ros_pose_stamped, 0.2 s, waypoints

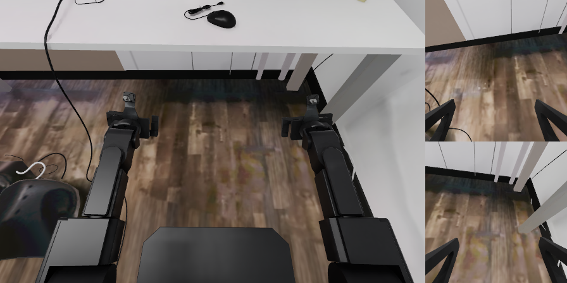R 608 -275 -129, 84 -9 -54, 0 -98 17, 100. L 604 271 -125, 84 9 -53, 1 -99 -16, 99. Base. Camera 219 25 388, 50 -1 -87, 1 -100 1
right_pose: {position: {x: 0.6083, y: -0.2747, z: -0.1295}, orientation: {x: 0.876, y: 0.044, z: 0.475, w: 0.075}}
right_gripper: {position: 0.0995}
left_pose: {position: {x: 0.6037, y: 0.2707, z: -0.1248}, orientation: {x: -0.875, y: 0.035, z: -0.478, w: 0.072}}
left_gripper: {position: 0.0992}
base: {forward: 0.0000, left: 0.0000, turn_left: 0.000}

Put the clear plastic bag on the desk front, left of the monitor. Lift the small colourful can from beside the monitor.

right_pose: {position: {x: 0.6083, y: -0.2766, z: -0.1292}, orientation: {x: 0.875, y: 0.039, z: 0.475, w: 0.078}}
